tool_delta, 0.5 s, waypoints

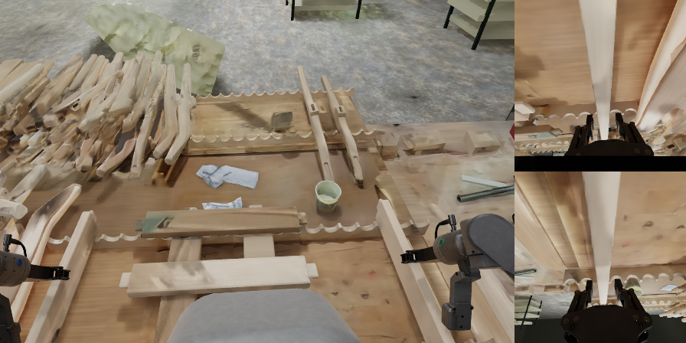R 358 669 475, -2 87 50, -100 0 -5, 36. L -448 673 434, -3 87 49, -100 0 -5, 37. Camera 790, 0 65 76, 100 0 0

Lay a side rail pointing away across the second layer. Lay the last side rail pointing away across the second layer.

R517500524500502500464 L515499523500501500463
